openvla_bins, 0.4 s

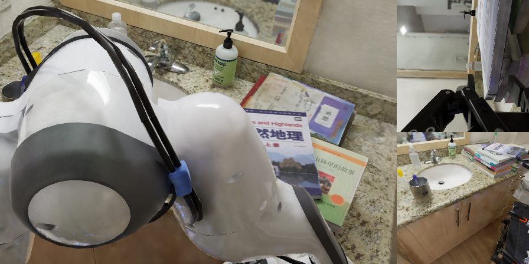R 80 119 862, -17 -68 71, -6 73 68, 46. Camera 813, 8 -72 -68

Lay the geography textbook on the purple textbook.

128 125 131 128 128 128 133
